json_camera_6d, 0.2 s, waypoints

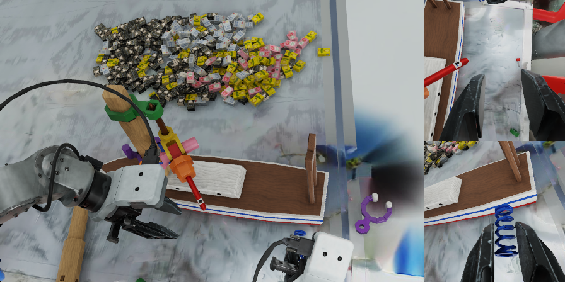R 129 156 638, 6 -44 89, 95 30 8, 17. L -54 112 591, 77 42 47, -13 84 -53, 29. Camera 717, -21 -55 -81
{"right": {"position": [0.129, 0.156, 0.638], "rotation": [0.306, -0.843, -0.442, 0.950, 0.302, 0.082], "gripper": 0.017}, "left": {"position": [-0.054, 0.112, 0.591], "rotation": [0.618, -0.349, -0.704, -0.133, 0.836, -0.532], "gripper": 0.029}}

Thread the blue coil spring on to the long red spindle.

{"right": {"position": [0.096, 0.145, 0.635], "rotation": [0.303, -0.865, -0.400, 0.943, 0.209, 0.260], "gripper": 0.000}, "left": {"position": [-0.054, 0.107, 0.591], "rotation": [0.616, -0.352, -0.705, -0.121, 0.842, -0.526], "gripper": 0.030}}
